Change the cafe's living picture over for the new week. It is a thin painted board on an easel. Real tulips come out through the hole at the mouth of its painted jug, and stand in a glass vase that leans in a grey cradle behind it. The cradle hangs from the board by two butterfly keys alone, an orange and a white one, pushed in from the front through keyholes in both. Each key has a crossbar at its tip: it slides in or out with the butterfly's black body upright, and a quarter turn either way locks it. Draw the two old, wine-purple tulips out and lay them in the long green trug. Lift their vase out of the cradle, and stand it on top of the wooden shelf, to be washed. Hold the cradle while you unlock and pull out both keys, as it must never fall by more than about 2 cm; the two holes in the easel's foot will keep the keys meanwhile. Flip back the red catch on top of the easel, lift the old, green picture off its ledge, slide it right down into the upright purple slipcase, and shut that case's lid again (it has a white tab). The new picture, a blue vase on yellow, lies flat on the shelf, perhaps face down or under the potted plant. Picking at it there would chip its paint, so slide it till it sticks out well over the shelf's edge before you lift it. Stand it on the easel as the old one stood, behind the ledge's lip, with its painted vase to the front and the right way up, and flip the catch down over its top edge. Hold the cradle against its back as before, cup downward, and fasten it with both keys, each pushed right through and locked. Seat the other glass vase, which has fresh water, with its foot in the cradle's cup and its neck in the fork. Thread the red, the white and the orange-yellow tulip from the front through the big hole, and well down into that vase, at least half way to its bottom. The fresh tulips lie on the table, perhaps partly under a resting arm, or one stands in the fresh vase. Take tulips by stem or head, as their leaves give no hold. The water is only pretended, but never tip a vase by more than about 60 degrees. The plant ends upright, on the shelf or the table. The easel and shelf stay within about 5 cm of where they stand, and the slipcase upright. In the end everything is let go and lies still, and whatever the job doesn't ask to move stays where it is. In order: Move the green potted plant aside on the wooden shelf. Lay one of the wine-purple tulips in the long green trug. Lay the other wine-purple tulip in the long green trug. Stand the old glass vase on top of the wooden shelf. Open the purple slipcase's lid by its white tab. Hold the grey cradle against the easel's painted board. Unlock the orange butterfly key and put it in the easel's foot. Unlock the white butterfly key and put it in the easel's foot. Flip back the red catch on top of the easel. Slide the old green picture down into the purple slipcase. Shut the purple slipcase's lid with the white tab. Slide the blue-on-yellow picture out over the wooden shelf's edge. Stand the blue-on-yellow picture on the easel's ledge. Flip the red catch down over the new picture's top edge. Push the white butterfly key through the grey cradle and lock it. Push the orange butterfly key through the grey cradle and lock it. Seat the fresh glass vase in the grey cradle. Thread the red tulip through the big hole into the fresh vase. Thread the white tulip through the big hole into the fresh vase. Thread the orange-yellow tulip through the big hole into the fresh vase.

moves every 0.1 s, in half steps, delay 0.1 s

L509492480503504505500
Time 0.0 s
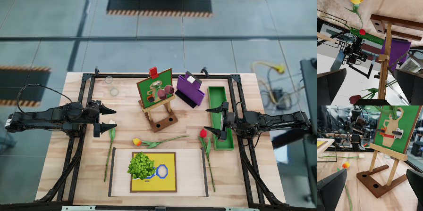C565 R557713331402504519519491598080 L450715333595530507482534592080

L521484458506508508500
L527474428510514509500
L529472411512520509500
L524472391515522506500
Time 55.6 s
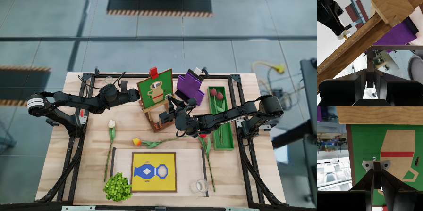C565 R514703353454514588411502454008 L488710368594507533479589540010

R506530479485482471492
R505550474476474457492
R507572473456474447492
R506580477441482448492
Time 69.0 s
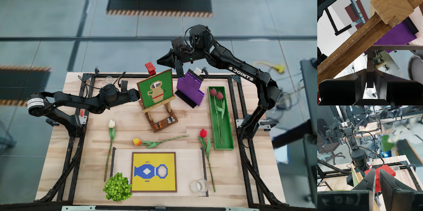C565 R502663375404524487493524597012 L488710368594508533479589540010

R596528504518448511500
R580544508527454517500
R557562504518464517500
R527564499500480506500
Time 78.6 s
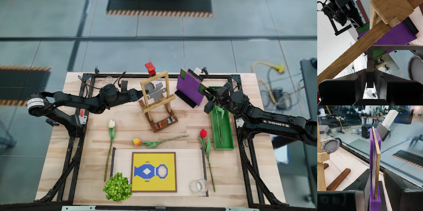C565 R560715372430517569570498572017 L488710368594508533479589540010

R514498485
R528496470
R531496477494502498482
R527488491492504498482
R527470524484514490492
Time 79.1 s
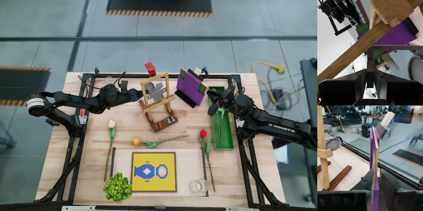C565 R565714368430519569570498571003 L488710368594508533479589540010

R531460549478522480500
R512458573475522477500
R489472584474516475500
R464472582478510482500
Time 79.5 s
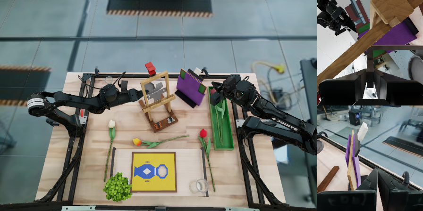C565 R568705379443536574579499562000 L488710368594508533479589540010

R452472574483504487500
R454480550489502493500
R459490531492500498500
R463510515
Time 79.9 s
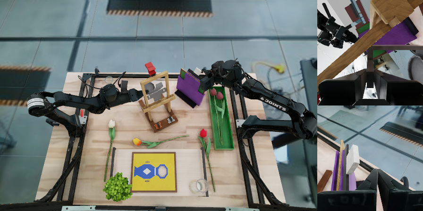C565 R559702392449550570580499560000 L488710368594508533479589540010

R466520512
R481516503
R496506501
hold
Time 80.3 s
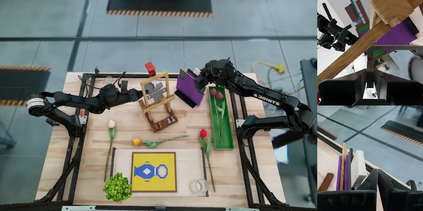C565 R554704394449550570580499559000 L488710368594508533479589540010

hold
hold
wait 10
R487486488
R474472479
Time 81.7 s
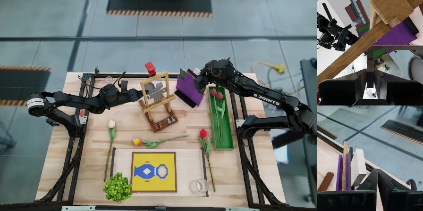C565 R554704393449551569580499560000 L488710368594508533479589540010

R465470468
R464476464
R462496461
R462514461
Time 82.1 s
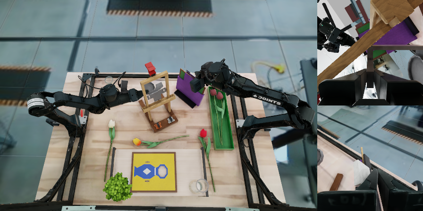C565 R547700387449551569580499560000 L488710368594508533479589540010

R474526473
R482528483
R493518494
R498506499
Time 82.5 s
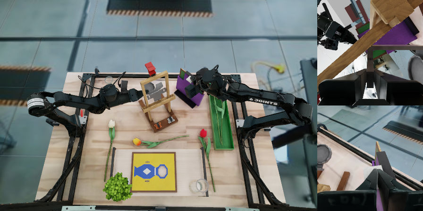C565 R542703382449549570581499559000 L488710368594508533479589540010

R501508498
R501506498
R502506501
R501506498
R501506498
R501506498
R510486486
R519466474
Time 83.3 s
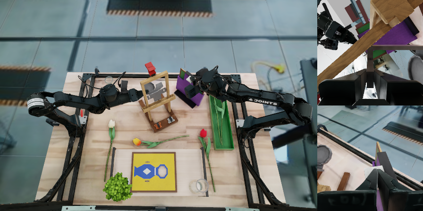C565 R542703381449550570580499559000 L488710368594508533479589540010

R515458465498496499500
R510464463496494499500
R496486453491488494500
R485498445488484489500
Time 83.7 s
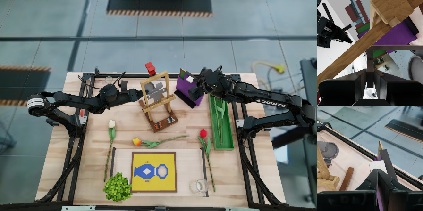C565 R545697374448553567578499562000 L488710368594508533479589540010

R470510416480470482500
R461516389473460476500
R459520370468456471500
R461520364468456471500
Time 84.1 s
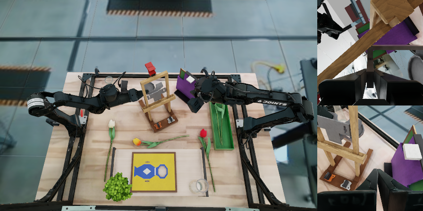C565 R538699356444569546563500578000 L488710368594508533479589540010

R462516360468458473500
R462516358466460473500
R464516359464464472500
R464514359464466472500
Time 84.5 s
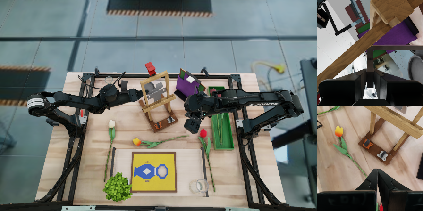C565 R531703328451586512539509591000 L488710368594508533479589540010

R465512357465470474500
R466512359465472474500
R466512359465474476500
R466512359465476476500
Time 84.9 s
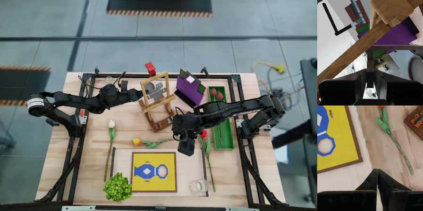C565 R524706300469593482524526593000 L488710368594508533479589540010

R466512359466478481500
R468510360466480481500
R471510371469482484500
R475508382471484486500
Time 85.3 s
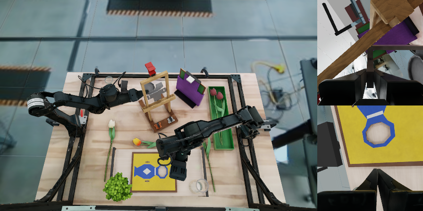C565 R517709271487589457516545588000 L488710368594508533479589540010

R488516402480488491500
R500524419489494495500
R507528442
R510526455
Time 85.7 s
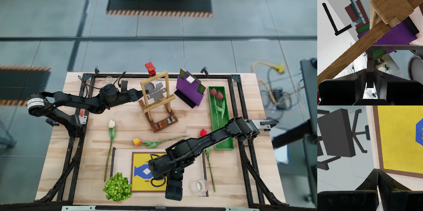C565 R516714253495584446514554583000 L488710368594508533479589540010

R506516477
R502504492
hold
hold
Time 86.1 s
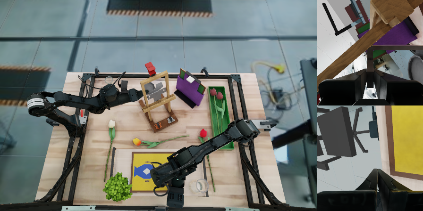C565 R517717248495584446514554583000 L488710368594508533479589540010

hold
R500496500
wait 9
R500512500
R498526501
R495530503
R498526501
R500512500
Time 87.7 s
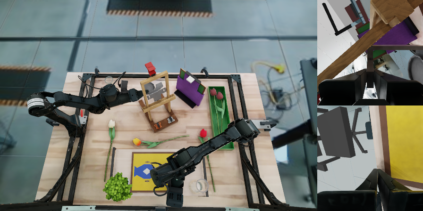C565 R516721249495584446514554583000 L488710368594508533479589540010

R501504502
R508504518502502494500
R516504533503504490500
R520502544505506487500
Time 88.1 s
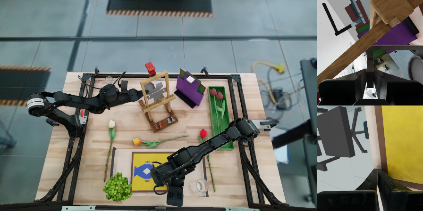C565 R517721250496584446515554583000 L488710368594508533479589540010

R521504545507506487500
R521506547509510490500
R519508548510512492500
R514508549511514497500
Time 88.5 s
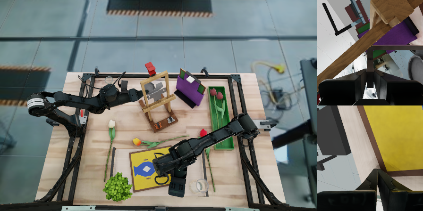C565 R521721259499586449523550584000 L488710368594508533479589540010

R514506551511514499500
R511508552510516501500
R509508554512516503500
R507510553514516504500
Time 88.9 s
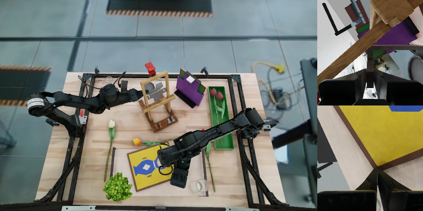C565 R524721269494589455530544584000 L488710368594508533479589540010

R504510555515514504500
R500506549514514504500
R497504543512512503500
R498502524506508502500
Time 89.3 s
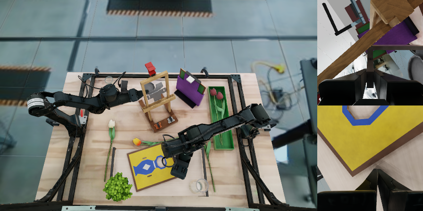C565 R524722278488593465537537585000 L488710368594508533479589540010

R500502508
hold
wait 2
R497498518503520497500
R495494536505540495500
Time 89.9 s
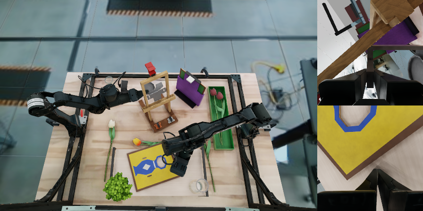C565 R524722281486593467540536585000 L488710368594508533479589540010

R487494557507546496500
R484496568507542498500
R483502572504524499500
R481506572502512499500
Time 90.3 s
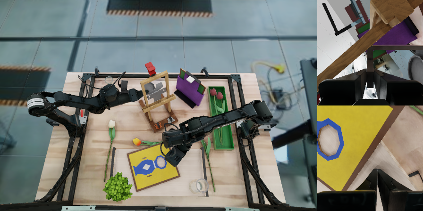C565 R522721292481595477563530572000 L488710368594508533479589540010

R482506563
R485504550
R482502528
R478500513
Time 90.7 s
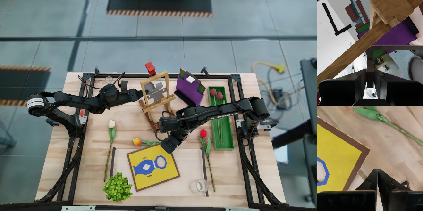C565 R518722304480596478566529569000 L488710368594508533479589540010

R469498500
R463496499
R458498502
R457496507
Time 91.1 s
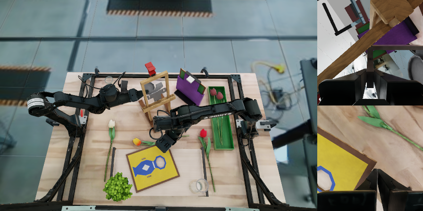C565 R512723304481596478566529570000 L488710368594508533479589540010

R459496508
R461496506
R479498503
R493498502
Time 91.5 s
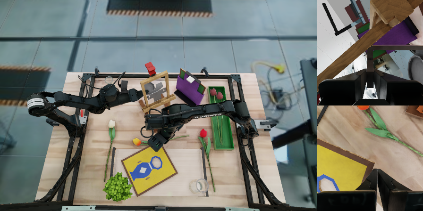C565 R505723306481596478566529569000 L488710368594508533479589540010

R515490489
R529480476
R534480457
R532482448
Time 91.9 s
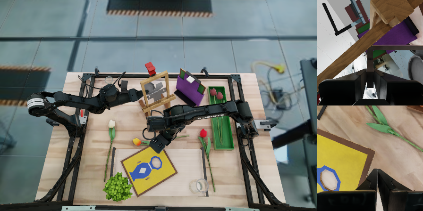C565 R508720302481596478565529570000 L488710368594508533479589540010

R530490433
R526494422
R525494410
R527494404
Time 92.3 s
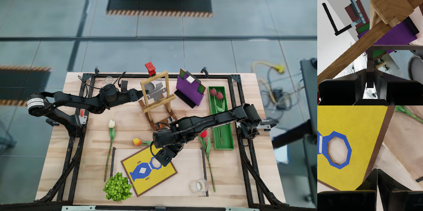C565 R514719288481596478565529570000 L488710368594508533479589540010

R525494410
R524494413498500501500
R517498434
R513496452
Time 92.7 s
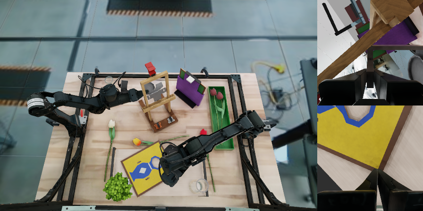C565 R520718270481596478565529570000 L488710368594508533479589540010

R504496478
R500498492
hold
hold
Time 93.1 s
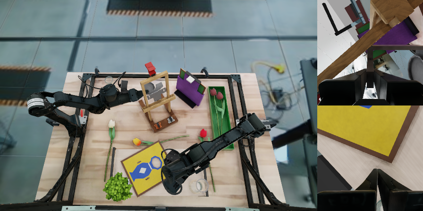C565 R521718266480596478565529570000 L488710368594508533479589540010

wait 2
R496516501
R492534500
R494528517
R493510533
